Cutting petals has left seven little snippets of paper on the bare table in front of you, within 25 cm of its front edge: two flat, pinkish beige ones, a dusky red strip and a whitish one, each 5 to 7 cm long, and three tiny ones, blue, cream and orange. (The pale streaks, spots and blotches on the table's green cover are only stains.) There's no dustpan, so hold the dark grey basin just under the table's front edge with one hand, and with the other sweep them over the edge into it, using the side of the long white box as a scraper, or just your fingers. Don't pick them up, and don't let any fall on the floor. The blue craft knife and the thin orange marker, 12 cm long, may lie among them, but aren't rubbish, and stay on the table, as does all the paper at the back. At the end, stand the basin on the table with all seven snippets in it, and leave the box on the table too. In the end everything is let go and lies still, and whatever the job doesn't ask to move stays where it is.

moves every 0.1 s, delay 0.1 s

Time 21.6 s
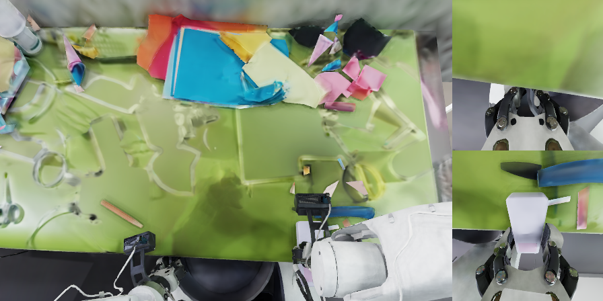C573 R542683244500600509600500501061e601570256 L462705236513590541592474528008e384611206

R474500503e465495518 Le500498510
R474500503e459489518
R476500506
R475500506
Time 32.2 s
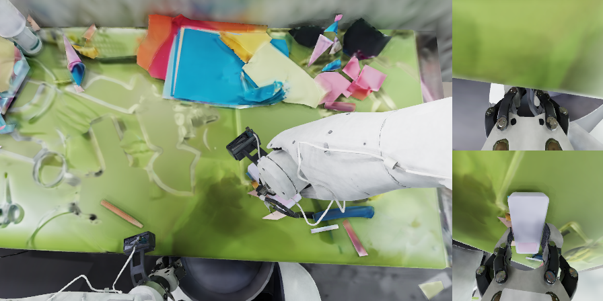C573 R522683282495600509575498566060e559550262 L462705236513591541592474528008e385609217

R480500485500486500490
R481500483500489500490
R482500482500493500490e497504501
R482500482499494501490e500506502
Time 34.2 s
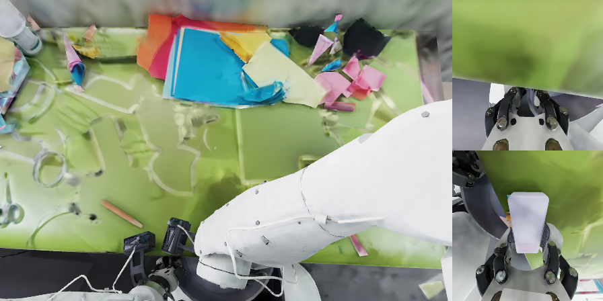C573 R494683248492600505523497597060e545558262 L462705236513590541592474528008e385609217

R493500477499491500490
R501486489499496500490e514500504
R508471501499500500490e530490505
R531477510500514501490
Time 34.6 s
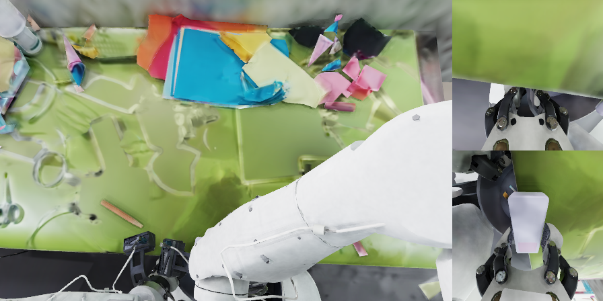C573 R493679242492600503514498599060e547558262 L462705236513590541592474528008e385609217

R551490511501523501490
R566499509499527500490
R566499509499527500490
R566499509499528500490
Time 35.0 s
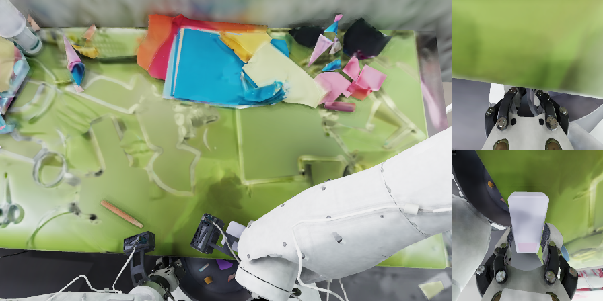C573 R513675247492599506544498590060e569555263 L462705236513591541592474528008e385609217

R566499508499528500490
R566499508500528500490
R566499508500528500490
R566500502500529500490e555490462
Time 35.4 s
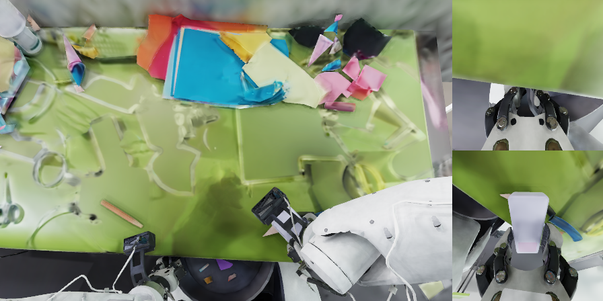C573 R539675251495600509575498566060e595554255 L462705236513590541592474528008e385609217

R565500498500529500490e551490456
R564500489500528500490
R563500484500529501490
R560500478500529501490
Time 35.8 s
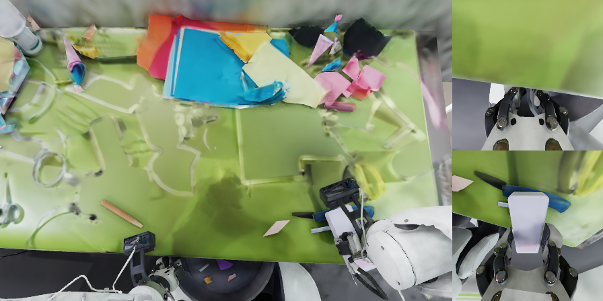C573 R566676249500600510595497531060e616551238 L462705236513590541592474528008e385609217

R558500477501528501490
R538510484501519501490e514498468
R520519493500510500490e506511494
R507517497500503500490
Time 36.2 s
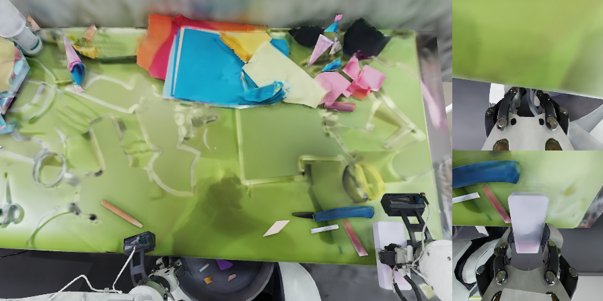C573 R585678242502599510600498500060e627550219 L462705236513590541592474528008e385609217

R501511498
R499506500
R500504501
R499502501
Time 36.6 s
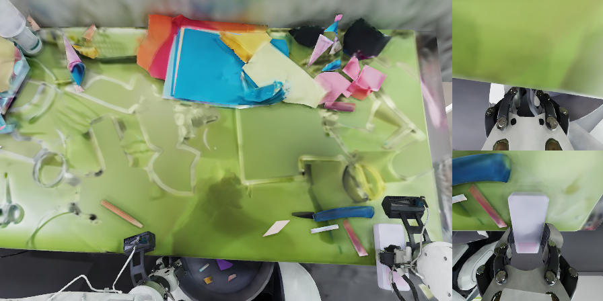C573 R587682242502600509600498498060e628554220 L462705236513590541592474528008e385609217

hold
hold
hold
R499500501500500499490
R500500501500500497490
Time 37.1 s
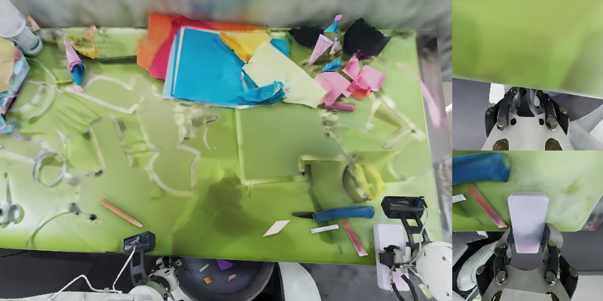C573 R587683242503600509600497498060e628554221 L462705236513591541592474528008e385609217

hold
R498500500
R498501500
R498501500
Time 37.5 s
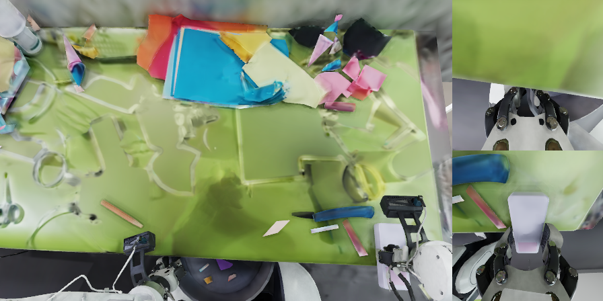C573 R587682242506599509600494498060e628555221 L462705236513591541592474528008e385609217

hold
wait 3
R491500501
R484500502500499500490
R477500502
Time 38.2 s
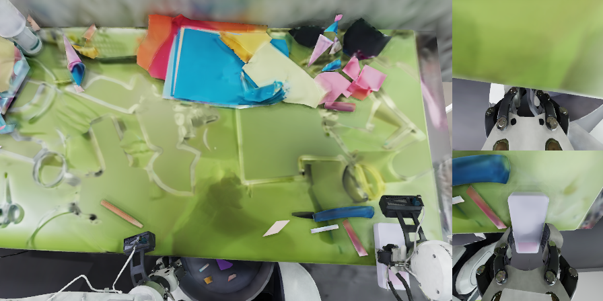C573 R586682242507599509600493498060e627556222 L462705236513590541592474528008e385609217

R476500500500498502490
R476500501e491505521
R477500501e487503526
R477500501500497500490
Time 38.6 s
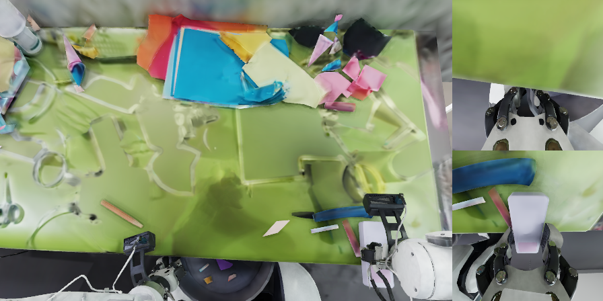C573 R578682243506599509600494499060e626560228 L462705236513590541592474528008e385609217

R477500500
R477500500
R477500500e483503524
R477500500e479500528
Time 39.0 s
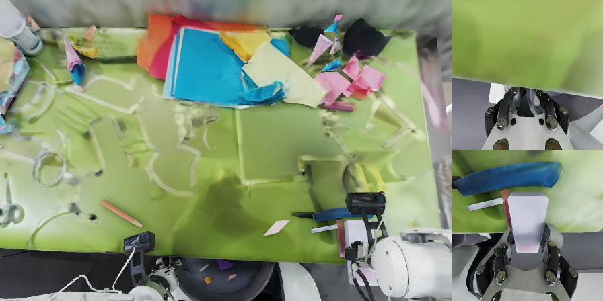C573 R569682244506599509600494500060e622564235 L462705236513590541592474528008e385609217

R478500501
R478500500
R478500501e480503521
R478500501e475498524
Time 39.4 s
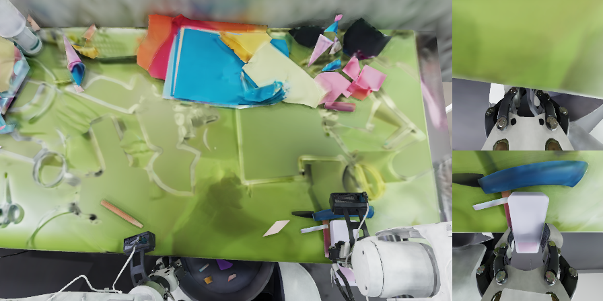C573 R561682243506599509600494500060e615565244 L462705236513590541592474528008e385609217

R479500503
R478500502
R478500501e475500519
R478500501e469495521
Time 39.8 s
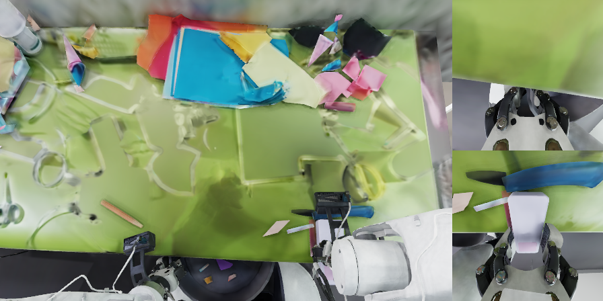C573 R553682244506599509600494500060e607566251 L462705236513591541592474528008e385609217

R479500502
R479500503
R478500501e470495515
R478500502e464489516
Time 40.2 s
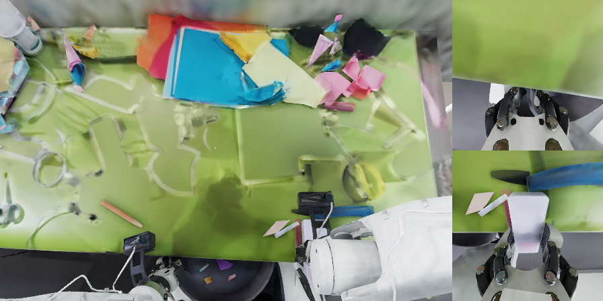C573 R545683244505599509600494501060e597566258 L462705236513591541592474528008e385609217

R480499504
R480499505501498500490
R480500504501497501490e469491508
R488500502e476490506
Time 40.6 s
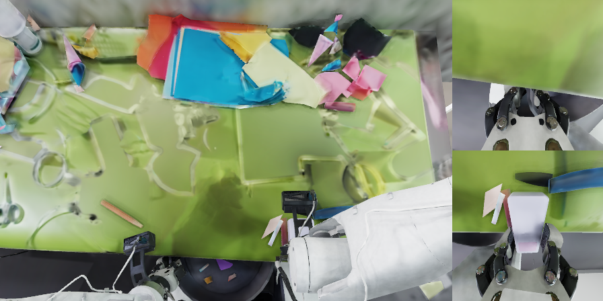C573 R537683245505599509600495502059e586564262 L462705236513591541592474528008e385609217

R497499503
hold
hold
hold
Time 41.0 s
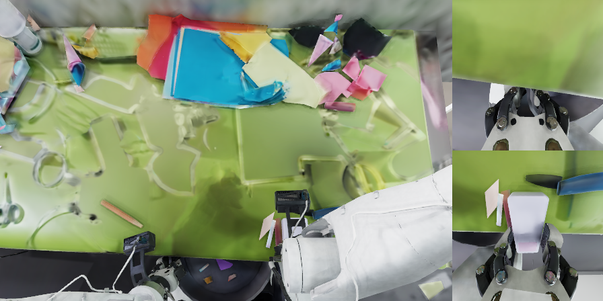C573 R535682245505599510600495504059e580562263 L462705236513591541592474528008e385609217

hold
R493500503500495499490
R485501506500490498490
R478500509501486499490e464487504
R478500509501486500490e461483502
R481500510501484500490
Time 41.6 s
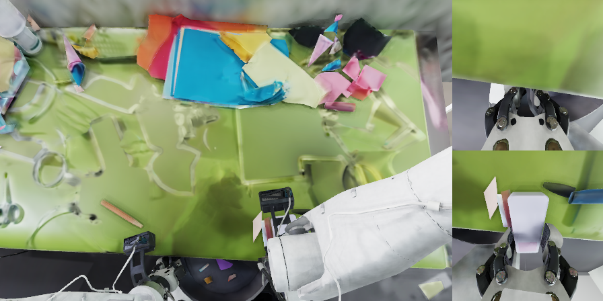C573 R529683247505599510598493518059e572559264 L462705236513591541592474528008e385609217

R484500511501482500490
R483500509500482500490e471485496
R483500509500482500490e469485495
R483500509501481500490
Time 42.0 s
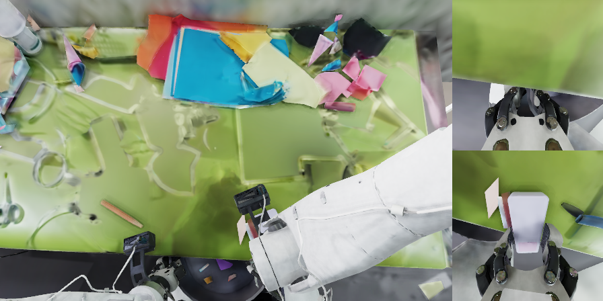C573 R522683250502599510591493542059e560554263 L462705236513591541592474528008e385609217

R483500507501482500490
R482500505501482501490
R482500503501481501490
R483500501500481501490e491501499
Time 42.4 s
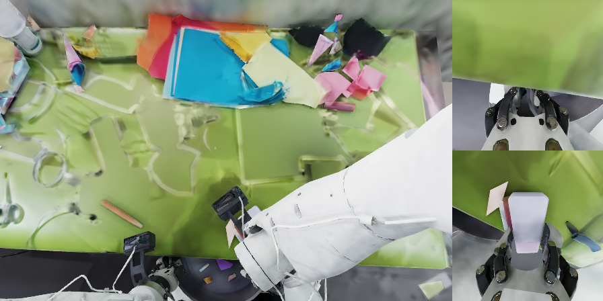C573 R516682252500599512578493563059e552551262 L462705236513591541592474528008e385609217

R500500500500500500490
R500500500500500500490
R502501498499497500490
R498500499500496500490
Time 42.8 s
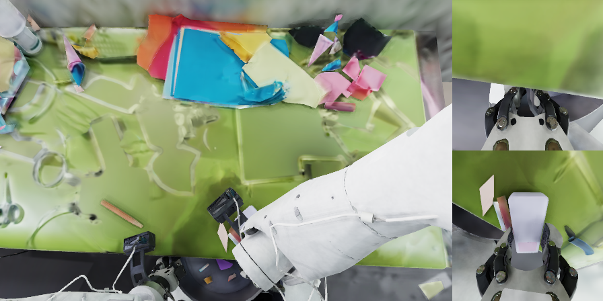C573 R515682252499599512572493569059e553552262 L462705236513591541592474528008e385609217

hold
Re496497498
Re496497498
hold
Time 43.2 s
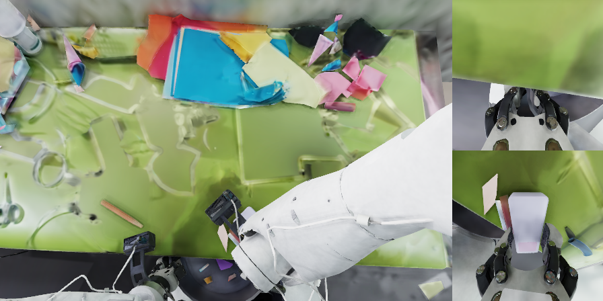C573 R514682252499599512571493570059e551551261 L462705236513591541592474528008e385609217

hold
hold
R494500505500495501490
R489501510500490501490
R486500513501488500490
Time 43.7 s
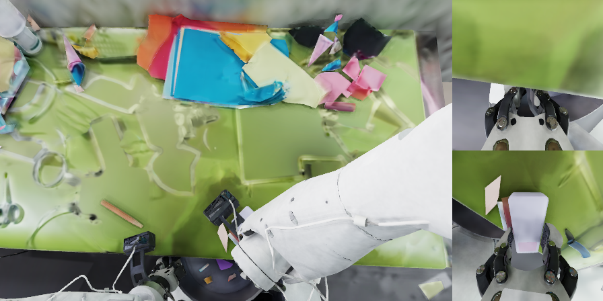C573 R513682253498599511568493573059e550550261 L462705236513591541592474528008e385609217

R484500513501488500490e498505501
R482500512501487500490e501507503
R480501509500487501490
R479501504500485501490
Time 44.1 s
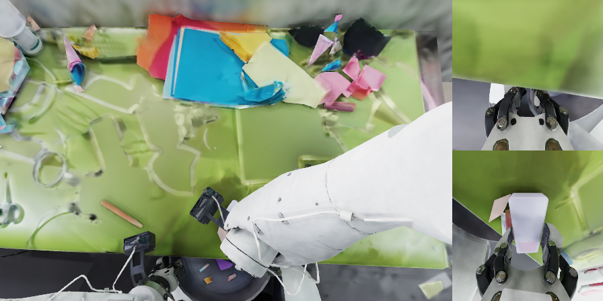C573 R508682258497599512555492583059e548551261 L462705236513591541592474528008e385609217

R500500500500500500490
R500500500500500500490
R503501494498497499490
R496500498499497500490
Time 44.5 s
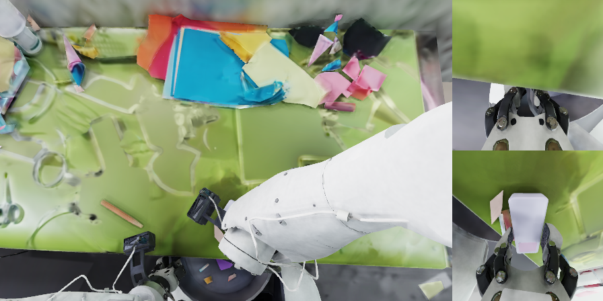C573 R507682258496599511550492586059e547551260 L462705236513591541592474528008e385609217

hold
hold
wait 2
R501500502
R502500504
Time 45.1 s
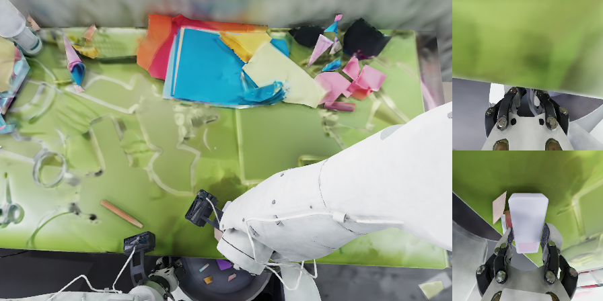C573 R506682257496599510549493587059e547550260 L462705236513591541592474528008e385609217

R503500504501500500517
R502500502501500500517e508504503
R501500501500500500514e507504503
R500500498
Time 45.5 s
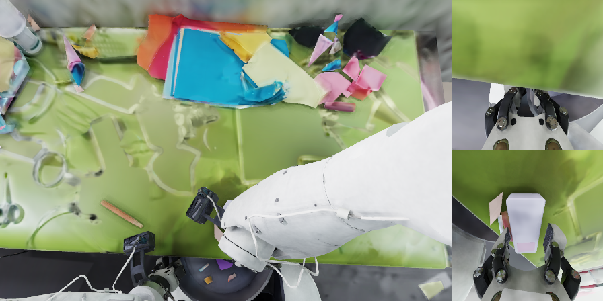C573 R506682259496599511549492587072e548551261 L462705236513591541592474528008e385609217

hold
hold
hold
R500500499502500505500
R499500499504501511500
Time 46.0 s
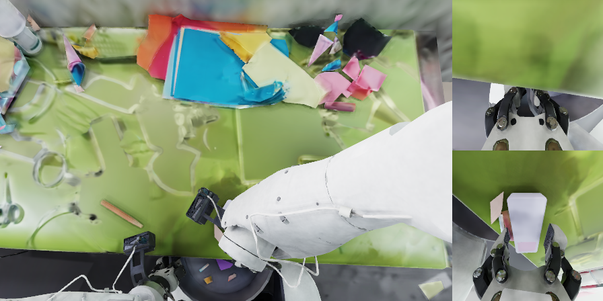C573 R506682259494599512549493587074e550551261 L462705236513591541592474528008e385609217

R503501497505502513500
R503502497506502514500e533514508
R503502496506501515500e534517507
R503502495505502516500
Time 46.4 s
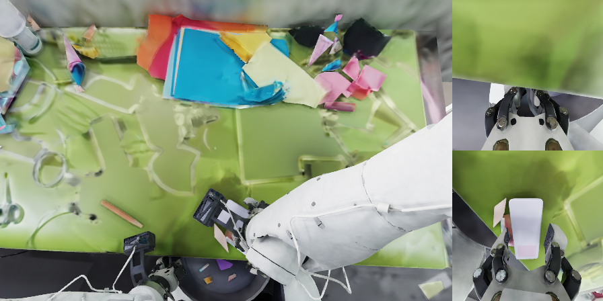C573 R505682260474594521551495586074e559554263 L462705236513591541592474528008e385609217

R504502496504502513500
R504503496503502510500
R502502497501501505500
R503502497
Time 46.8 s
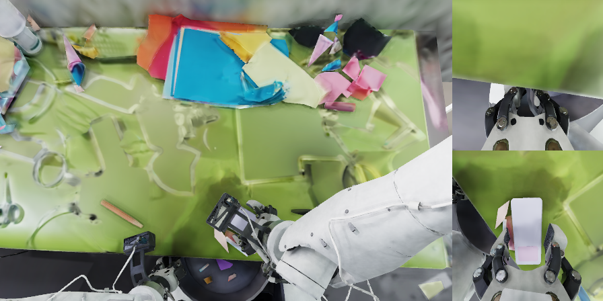C573 R505682259459587527554499584074e569560265 L462705236513591541592474528008e385609217

hold
hold
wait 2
R501501499500499500490
R501501498500498500490
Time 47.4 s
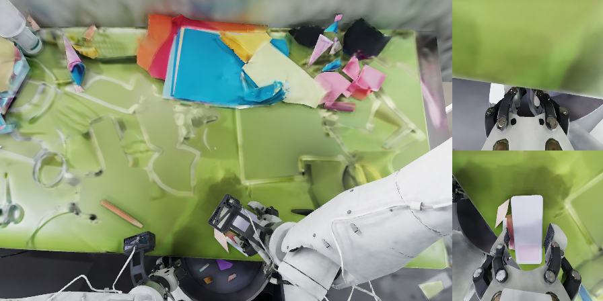C573 R505682259458587527554500584072e569561265 L462705236513591541592474528008e385609217

R501501499500498500460
R500501500500499500460
R500501500500500500460
R500501500500500500460
